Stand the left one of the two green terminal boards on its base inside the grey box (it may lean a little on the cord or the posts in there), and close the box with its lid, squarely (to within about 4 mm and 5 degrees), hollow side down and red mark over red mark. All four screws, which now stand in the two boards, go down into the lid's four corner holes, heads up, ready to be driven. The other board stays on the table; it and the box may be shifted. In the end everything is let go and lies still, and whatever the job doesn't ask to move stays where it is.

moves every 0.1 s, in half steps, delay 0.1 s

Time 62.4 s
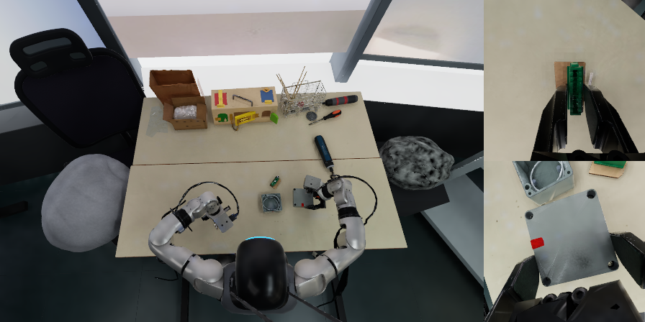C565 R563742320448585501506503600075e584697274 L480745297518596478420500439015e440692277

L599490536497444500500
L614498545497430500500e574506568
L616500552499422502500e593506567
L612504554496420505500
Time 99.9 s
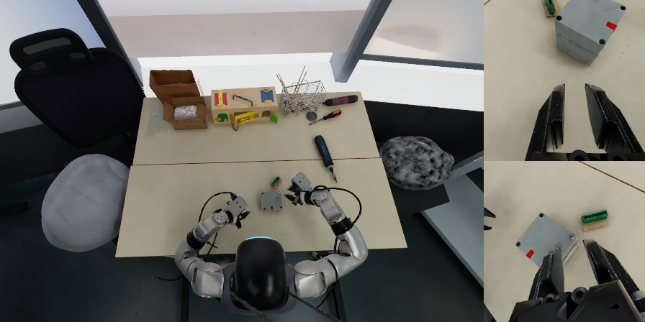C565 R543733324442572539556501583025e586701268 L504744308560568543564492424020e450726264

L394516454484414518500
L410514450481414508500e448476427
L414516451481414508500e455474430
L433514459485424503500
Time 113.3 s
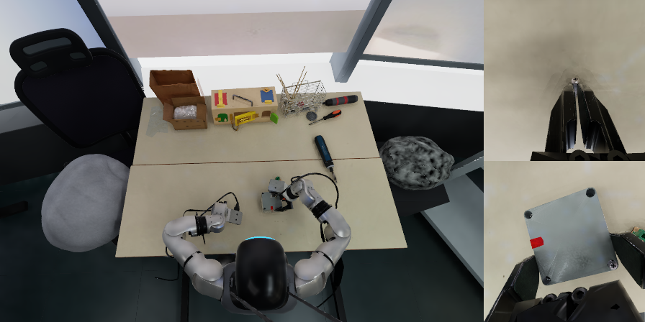C565 R532748319449586495494502600075e576701282 L476760302491600502483500401003e446702282

R500500500500500500494
R500500500500500500504
L501500498500500500504
R501500498 L501486498
R501498498500502500500 L500472500
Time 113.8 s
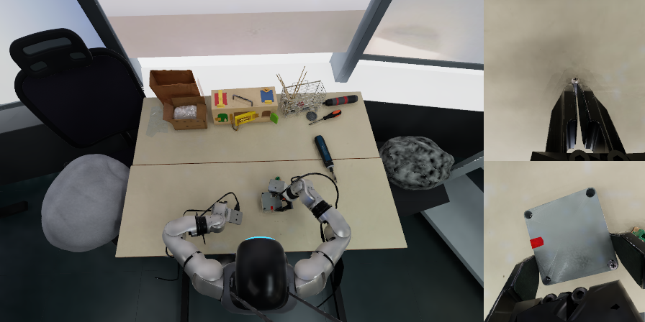C565 R532748319449586495494502600075e576701282 L476760302491600502483500402003e446702282

L502450501500500497500
R503498500500504500500 L503438502499498494500
L519444507499496479500
R504500501 L533458513497492465500
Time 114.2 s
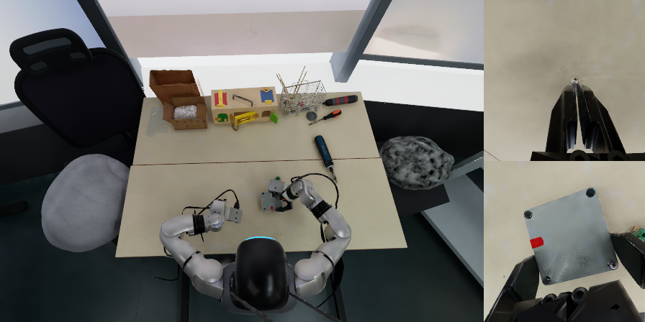C565 R532748319449586495495502600075e576701282 L476751303494600502483501401003e444698281

L553458523494488439500
L569450535496482421500e476514469
L580440547498480408500e482522471
R500500500 L586434549497480402500
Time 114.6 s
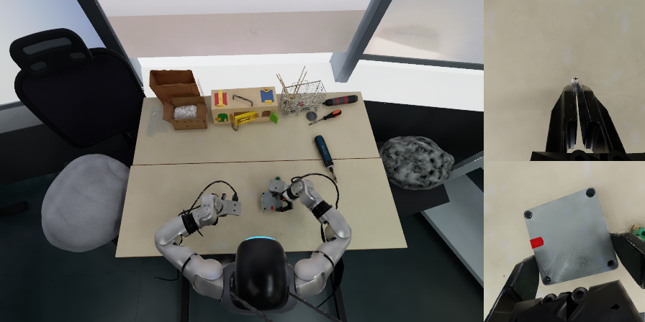C565 R532748319449586496495502600075e576701282 L487744306536593498494500400003e441702276

L594446555503476401500
L598452563509474401500
L597464565514472407500
L589470564515470413500
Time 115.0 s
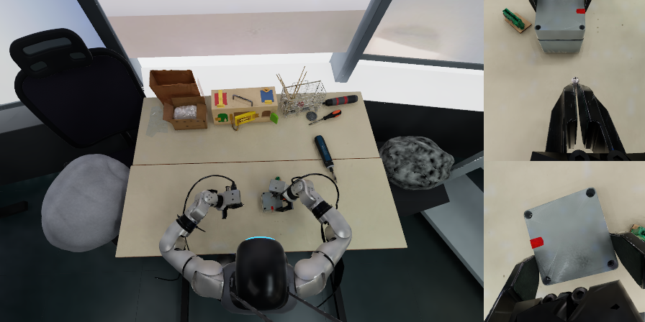C565 R532748319449586496495502600075e576701282 L502739313578563505507499400003e443711273

L574478555515474428500
L559482548512478441500
L546498536509486462500
L540514526507492478500
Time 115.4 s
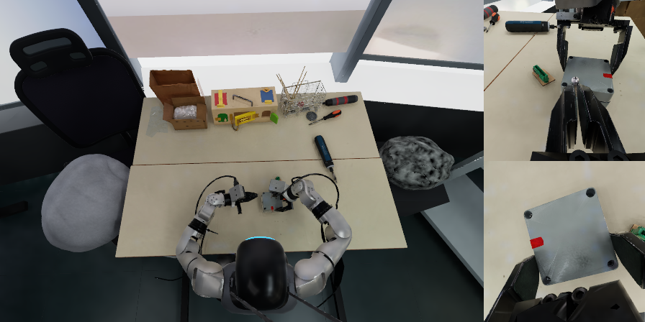C565 R532748319449586496496502600075e576701282 L517736323595520522523498403003e453724271

L532520514505496491500
L528520506
L519510502
L511502499
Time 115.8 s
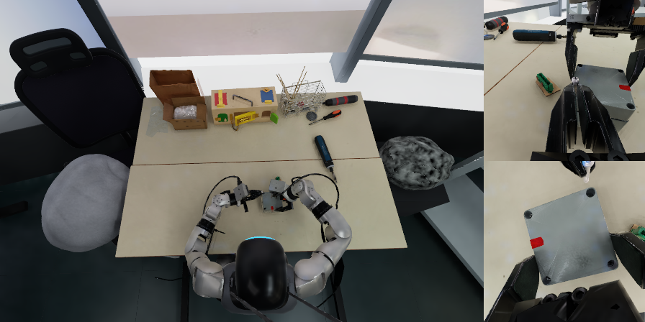C565 R532748319449586496496502600075e576701282 L521740325595516526526498404003e458727272

L508496496
L508494496
L508494496
L508494496
L506496495
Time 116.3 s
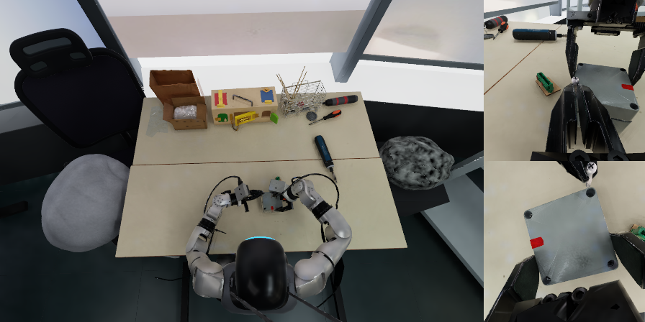C565 R532748319449586496496502600075e576701281 L522740325595516525526498403003e459727272

L505496496
L503498500
hold
hold
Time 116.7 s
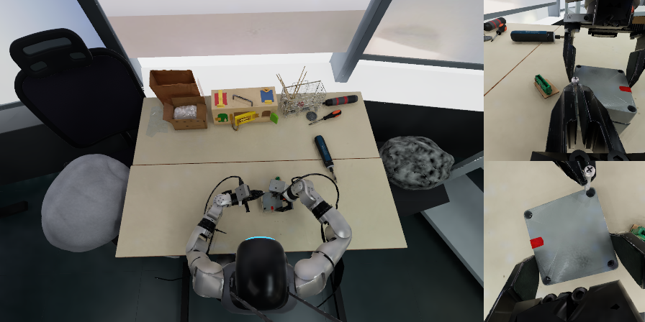C565 R532748319449586496496502600075e576701281 L522740325596516525525499403003e459727272

hold
hold
L502506501
L502510504
L502508504
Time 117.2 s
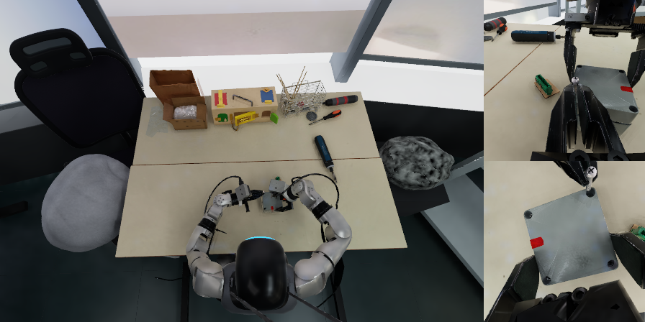C565 R532748319449586496496502600075e576701281 L522740325596516525526499403003e459727272

L500504503
hold
hold
hold
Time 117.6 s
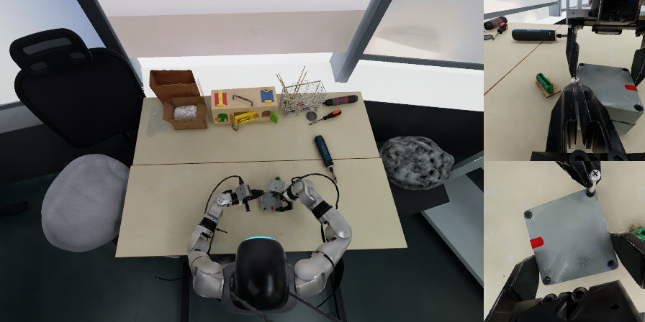C565 R532748319449586496496502600075e576701281 L522741326595516525526499403003e460727273

hold
L500504497
L500510497
L500512497
L498514499
L498514499
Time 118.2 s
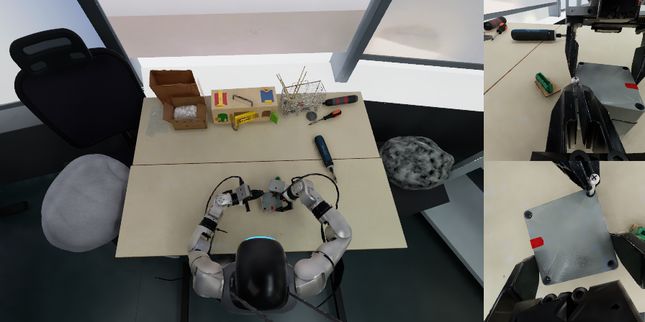C565 R532748319449586496496502600075e576701281 L523742326596516525525500403003e460727273

L498514499
L498510499
L500506497
hold
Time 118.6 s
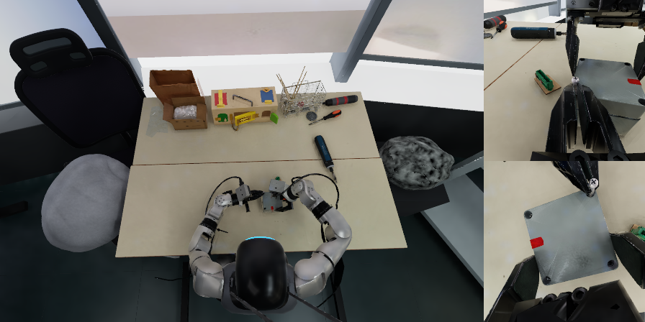C565 R532748319449586496496502600075e576701281 L522743326595516525526500403003e461727273

hold
hold
L501502498499500502522
L500502500499500502522
L500502500499500502514
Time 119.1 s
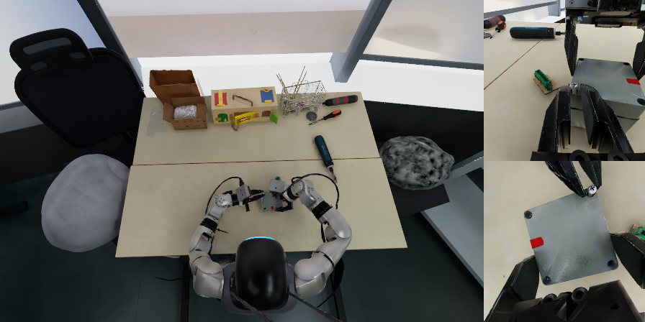C565 R532748319449586496496502600075e576701281 L523744326596516525525500403016e461728273

hold
hold
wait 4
L488496496
L476490494
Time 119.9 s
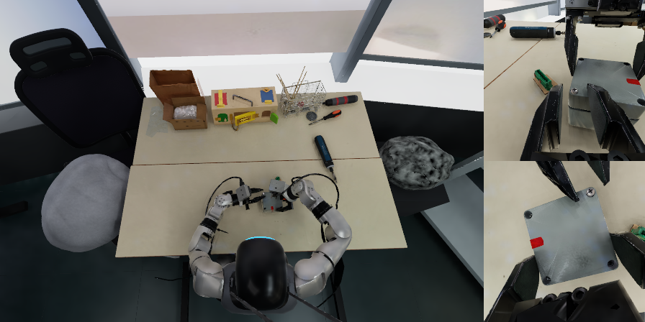C565 R532748319449586496496502600075e576701281 L522744326595517525525500403024e460727273

L475486490498502509500
L477480490497506513500
L479478484495510529500
L479476478493514542500
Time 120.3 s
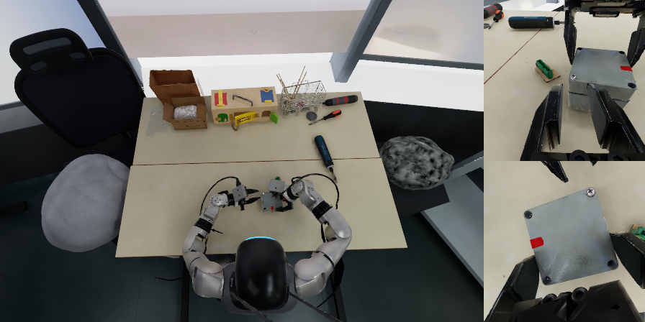C565 R532748319449586496496502600075e576701281 L517743324594527523524501403024e455725273

L475476470490518555500
L473480466487520563500
L474484468487516556500
L476490472488512549500
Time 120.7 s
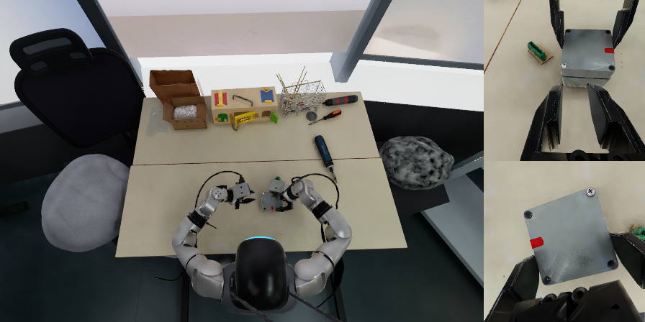C565 R532748319449586496496502600075e576701281 L512739321580558512512503401024e450714278

L480496480489508534500
L484496488493506525500
L491498495496502512500
L497496500
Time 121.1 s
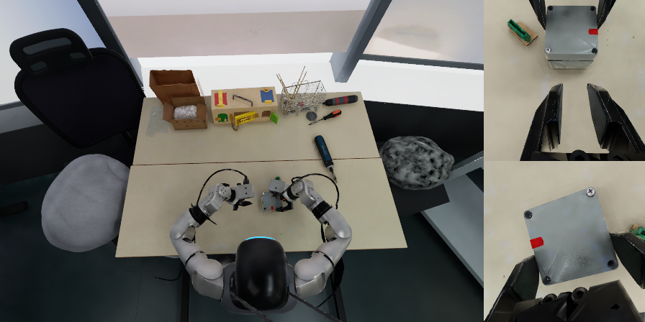C565 R532748319449586496496502600075e576701281 L509738316567575503506499400024e450707283

L499494504
L499492507
L501492508
L501492508
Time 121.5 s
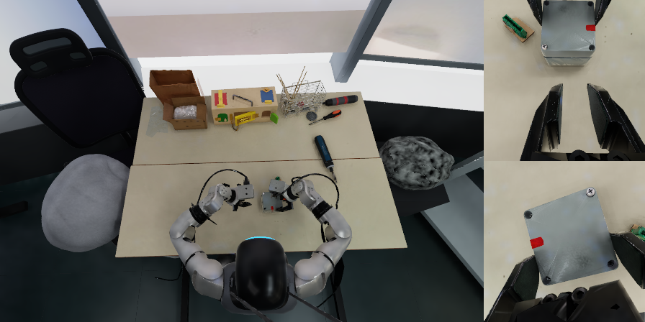C565 R532748319449586496496502600075e576701281 L509738316565576502506497400024e450707283

L501492508
L502492504
L500494503
hold
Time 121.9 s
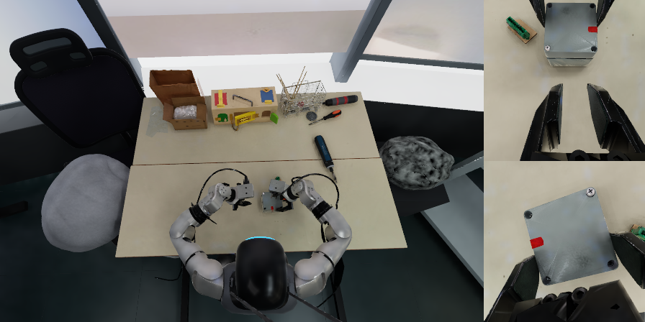C565 R532748319449586496496502600075e576701281 L509738317566575503506499400024e450707283

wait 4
R500498500500498500500
R499498502
R497498500
R499500502
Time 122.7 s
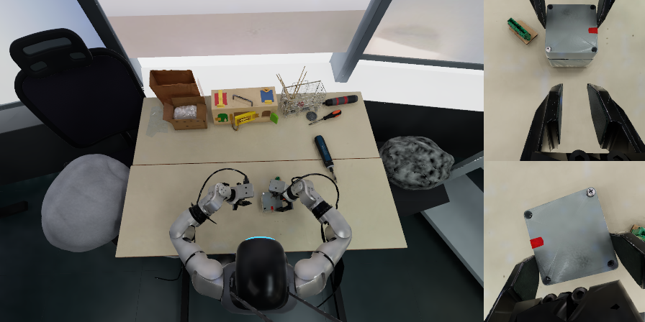C565 R532748319449586496495502600075e576701282 L509737317566575503506499400024e450707283

hold
hold
hold
hold
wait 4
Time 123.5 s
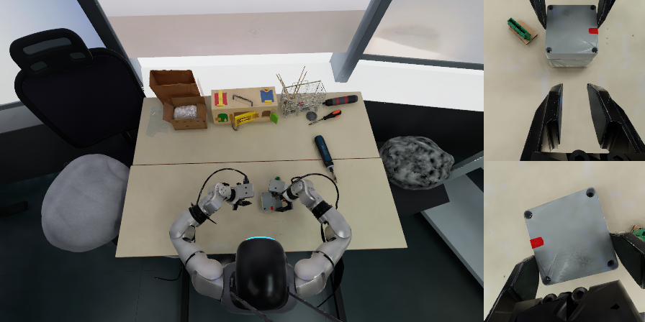C565 R532748319449586496495502600075e576701282 L509737317566575503506499400024e450707283

hold
hold
R502500501502500501514
R502500501502500501505
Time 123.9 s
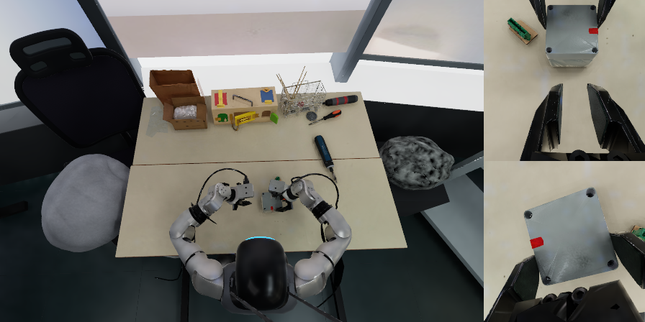C565 R532748319449586496495502600075e576701282 L509737317566575503506499400024e450707283

hold
hold
hold
hold
R509488502
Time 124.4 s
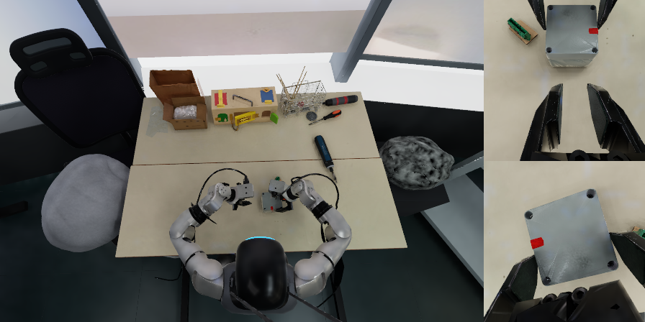C565 R532748319449586496494502600078e576701281 L509737317566575503506499400024e450707283

R516474502
R524450501
R526432500
R518438499
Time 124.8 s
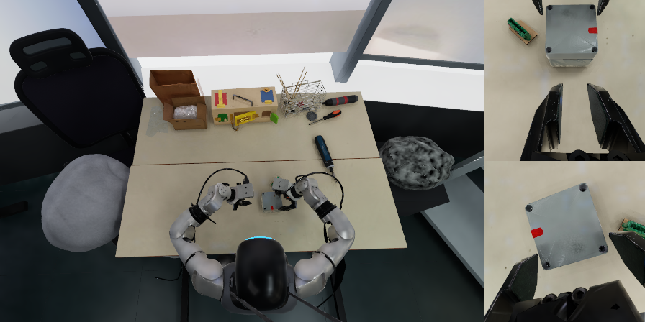C565 R536743320450586497496501600078e578699281 L509737317566575503506499400024e450707283

R512454497
R502474497
R501486498
R497494498
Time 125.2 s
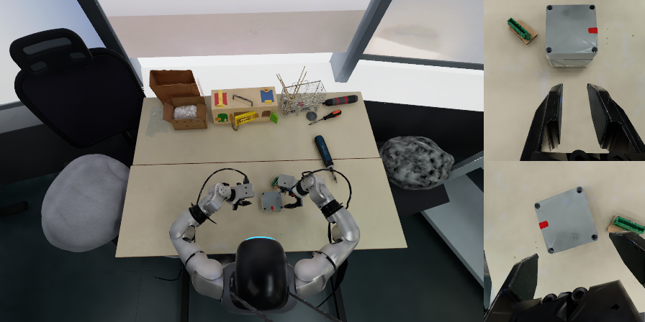C565 R539736320450586497495501600078e580695280 L509737317566575503506499400024e450707283

R497494500
R497494500
R497496500
hold
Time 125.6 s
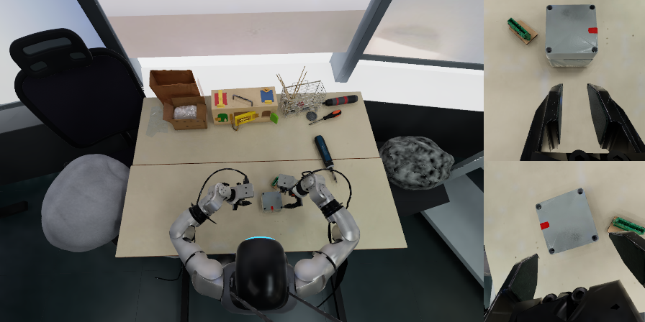C565 R539736320449586497495501600078e580695280 L509737317566575503506499400024e450707283

hold
hold
hold
hold
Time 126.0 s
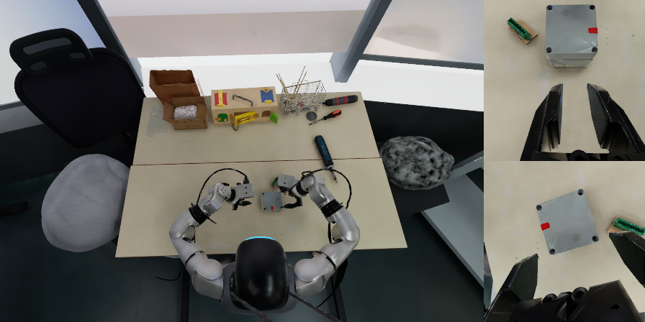C565 R538736320449586497495501600078e580695280 L509737317566575503506499400024e450707283

hold
hold
hold
hold
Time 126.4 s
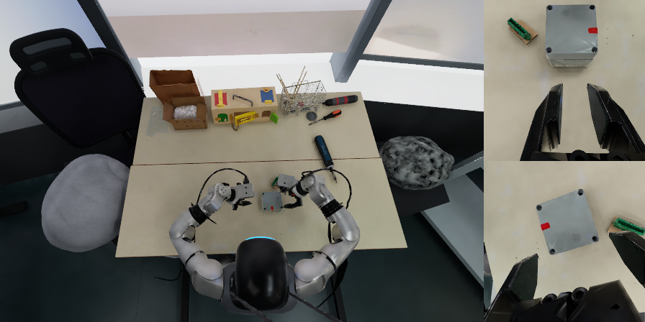C565 R538736320449586497495501600078e580695280 L509737317566575503506499400024e450707283

hold
hold
hold
hold
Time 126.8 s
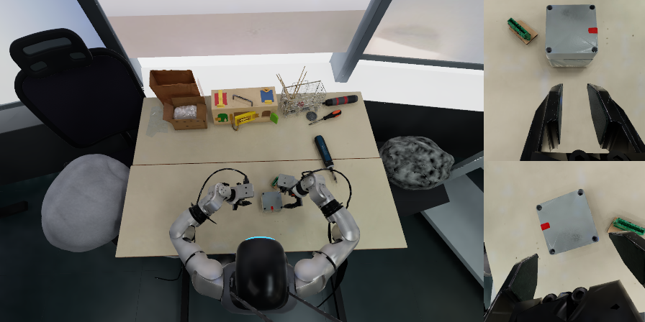C565 R538736320449586497495501600078e580695280 L509737317566575503506499400024e450707283

done
